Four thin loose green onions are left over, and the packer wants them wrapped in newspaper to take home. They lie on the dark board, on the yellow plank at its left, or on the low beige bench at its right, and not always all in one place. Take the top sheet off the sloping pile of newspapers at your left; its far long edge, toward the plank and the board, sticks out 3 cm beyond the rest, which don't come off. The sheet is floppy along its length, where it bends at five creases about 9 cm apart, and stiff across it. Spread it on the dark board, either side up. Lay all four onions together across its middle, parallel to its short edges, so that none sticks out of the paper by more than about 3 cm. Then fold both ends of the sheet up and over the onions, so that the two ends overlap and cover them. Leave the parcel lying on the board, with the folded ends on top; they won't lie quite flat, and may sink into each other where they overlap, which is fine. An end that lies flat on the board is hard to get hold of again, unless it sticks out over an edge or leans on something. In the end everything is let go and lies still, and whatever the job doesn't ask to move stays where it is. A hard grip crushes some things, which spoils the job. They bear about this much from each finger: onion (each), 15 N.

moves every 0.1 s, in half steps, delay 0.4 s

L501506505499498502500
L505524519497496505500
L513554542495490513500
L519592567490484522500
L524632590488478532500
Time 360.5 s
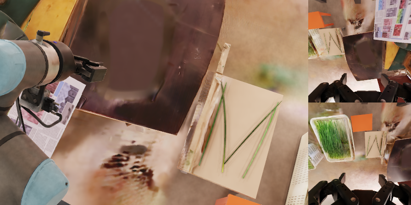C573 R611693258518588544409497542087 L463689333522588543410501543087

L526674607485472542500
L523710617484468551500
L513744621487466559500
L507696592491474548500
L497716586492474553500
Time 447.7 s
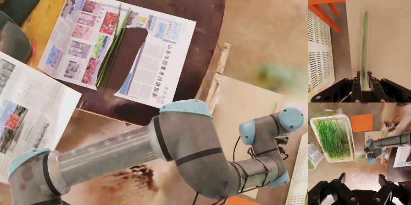C573 R611693258518588544409497542087 L608869325500600500409500541021

hold
hold
hold
hold
hold
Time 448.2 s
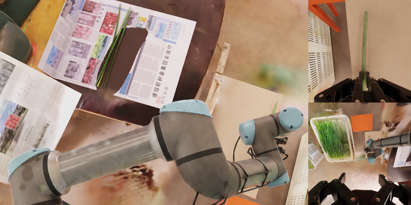C573 R611693258518588544409497542087 L608869325500600500409500542009

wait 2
L502498501501492498500
L502498501500474500500
L502498501500456500500
L502500501500452500500
L502500501500462500500
L502500501500474500500
L502500501501486498500
L502500501501492498500
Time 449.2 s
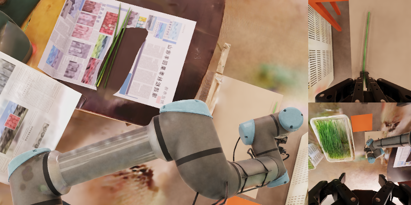C573 R611693258518588544409497542087 L608869325500600500406500534007

hold
hold
L500500500500500500514
L500500500500500500514
L500500500500502500514
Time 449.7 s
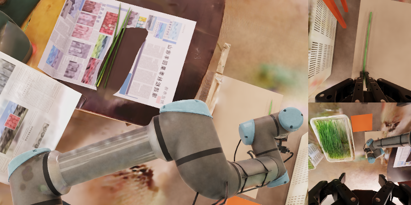C573 R611693258518588544409497542087 L608869325500600500402500521007

L500500500500502500514
hold
hold
hold
hold
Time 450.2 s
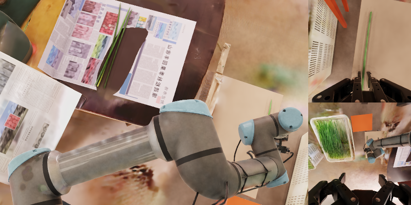C573 R611693258518588544409497542087 L608869325501600500402501520019

L500500500500504500500
L501500498500512500500
L501500498500516500500
L503500499500514500500
L503500499500510500500
L502500501500506500500
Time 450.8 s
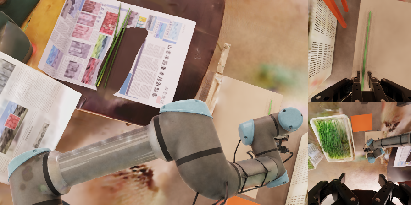C573 R611693258518588544409497542087 L608869325501600500402501522021

hold
hold
L498502499500500500484
L498502499500500500484
L498502499500500500484
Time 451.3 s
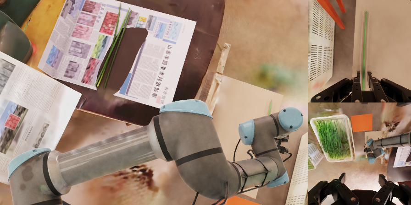C573 R611693258518588544409497542087 L609869325501600500404501528021

hold
hold
hold
hold
hold
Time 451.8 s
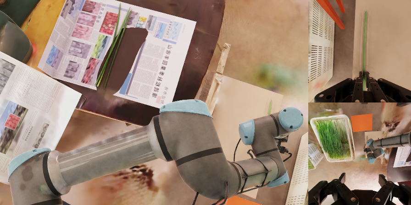C573 R611693258518588544409497542087 L609869325501600500404501528008

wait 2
L487480511
L453424542
L400352581
L344282615
L362310599
L326292598
L366350568
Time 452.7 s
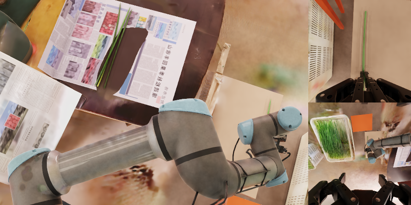C573 R611693258518588544409497542087 L606867327501600500404501528006

L351348562
L369374547
L400406533
L435438520
L463464511
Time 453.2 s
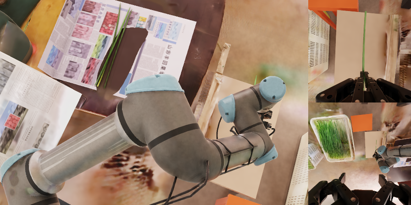C573 R611693258518588544409497542087 L585839341501600500404501528006

L483482506
L492490502
L497494501
L500494500
hold
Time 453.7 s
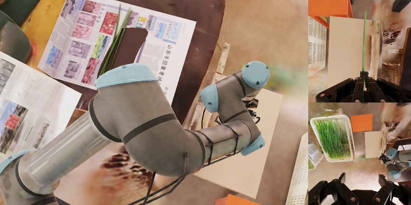C573 R611693258518588544409497542087 L571826346501600500404501528006

hold
hold
hold
hold
L488504516
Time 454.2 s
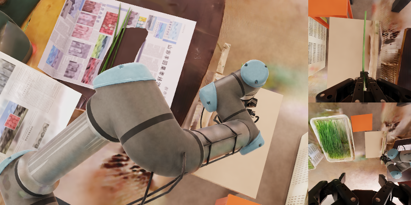C573 R611693258518588544409497542087 L570825346501600500404501528006

L453508558
L395514617
L326522679
L343522657
L283528689
L330524640
L265530667
L315524624
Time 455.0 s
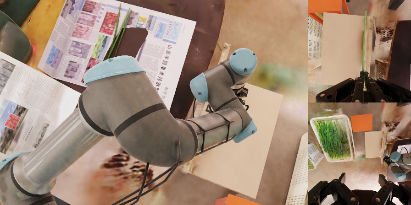C573 R611693258518588544409497542087 L560825358501600500404501528006

L249530647
L302524607
L243528622
L300524588
L253528593
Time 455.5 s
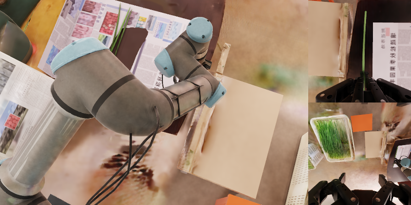C573 R611693258518588544409497542087 L531828382501600500404501528006

L310522566
L280524565
L282524554
L308522542
L358518527
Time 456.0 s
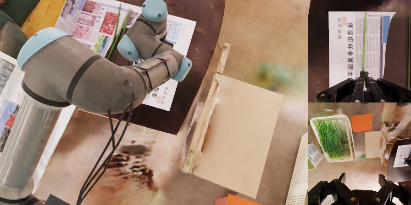C573 R611693258518588544409497542087 L498831399501600500404501528006

L411514514
L451510504
L477508500
L490506497
L499504497
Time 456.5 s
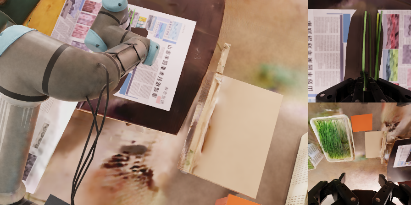C573 R611693258518588544409497542087 L469833408501600500404501528006

L506502497
L508502498
L508500498
L507500500
L504498500
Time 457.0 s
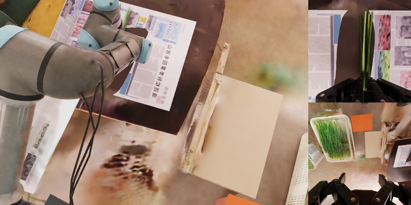C573 R611693258518588544409497542087 L464835408501600500404501528006

hold
hold
hold
hold
L499498502500500500524
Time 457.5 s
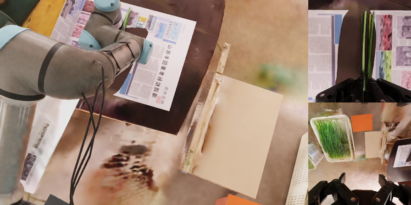C573 R611693258518588544409497542087 L465835408501600500404501528006

L499498502500500500524
L499498502500500500524
L499498502500500500524
L500456500500500500512
L500412500
L500372500
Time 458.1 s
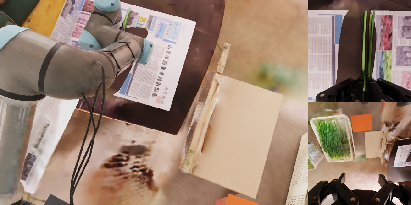C573 R611693258518588544409497542087 L465835408501600500404501528012

L501346498
L499376497
L500412496
L500450496
L499474497
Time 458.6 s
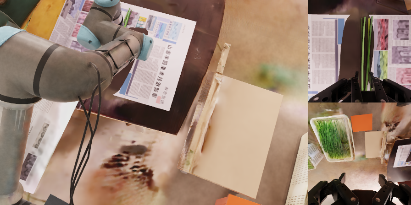C573 R611693258518588544409497542087 L465826408501600500404501528029

L501488498
L501494498
hold
hold
hold
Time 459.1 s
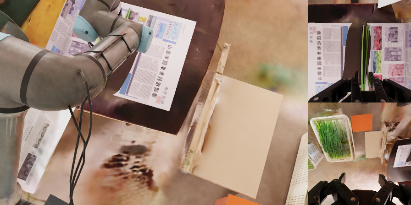C573 R611693258518588544409497542087 L465814408501600500404501528029

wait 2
L486504508498500499500
L451510529492500491500
L394516556483502481500
L330522580476502465500
L268520595474502453500
L302516575480500459500
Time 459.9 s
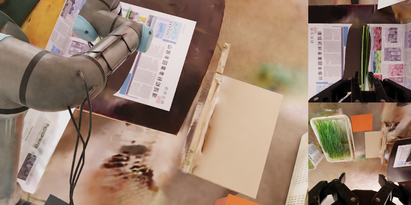C573 R611693258518588544409497542087 L465813408501600500404501528029

L275510571484498452500
L263504559490496448500
L260500549495496449500
L293498535500496456500
L352498521501496470500
